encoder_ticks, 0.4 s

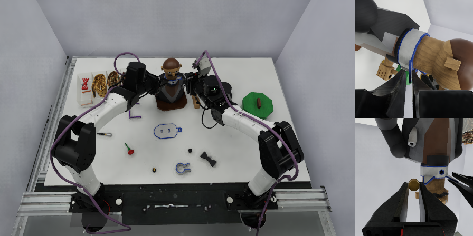R joints 30 95 61 24 4 1, 451 -59 213, 89 43 -17, -43 90 0, 17. L joints -25 101 74 -2 7 -85, 453 38 197, 75 -47 -47, 39 -28 88, 9. Camera -170 17 962, 50 -3 -87, -2 -100 3
2388,3124,2747,2317,2095,2059,17,1766,3192,2891,2030,2124,1081,9

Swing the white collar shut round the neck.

2388,3124,2747,2317,2095,2059,0,1770,3162,2874,2016,2127,1083,20
